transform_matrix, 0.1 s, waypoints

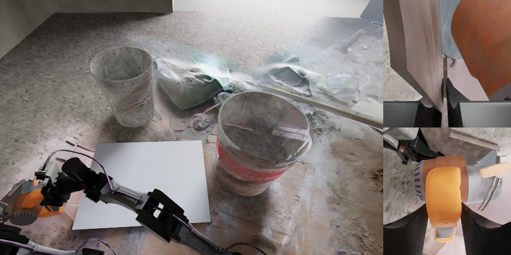R 188 451 133, -23 96 -16, 96 21 -17, 41. L 141 606 69, 89 6 -46, -16 -90 -42, 3. Camera -45 -58 849, 63 0 -77, 4 -100 3
right matrix: 0.135 0.963 -0.233 0.188 0.190 0.206 0.960 0.451 0.972 -0.173 -0.155 0.133; gripper: 0.041
left matrix: 0.433 -0.156 0.888 0.141 -0.441 -0.896 0.058 0.606 0.786 -0.417 -0.457 0.069; gripper: 0.003

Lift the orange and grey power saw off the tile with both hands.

right matrix: 0.100 0.963 -0.251 0.182 0.129 0.238 0.963 0.444 0.987 -0.129 -0.100 0.101; gripper: 0.000
left matrix: 0.408 -0.156 0.900 0.141 -0.518 -0.851 0.087 0.607 0.752 -0.502 -0.428 0.064; gripper: 0.000
